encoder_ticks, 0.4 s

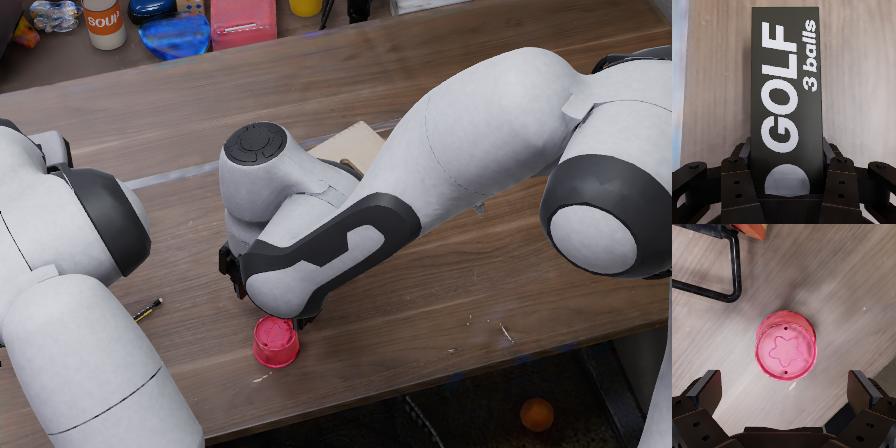R joints 31 16 10 -128 -4 144 50, 408 109 109, -1 0 -100, -77 -64 0, 85. L joints 21 49 -9 -87 -17 129 71, 677 349 22, -1 -36 -93, -100 0 0, 39. Camera -278 229 1212, 58 -18 -80, -29 -96 0
2406,2234,2158,586,1998,3689,2612,85,2290,2608,1940,1056,1858,3518,2857,39

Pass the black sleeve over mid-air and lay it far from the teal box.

2406,2234,2158,586,1998,3689,2612,85,2287,2608,1946,1056,1862,3519,2855,0
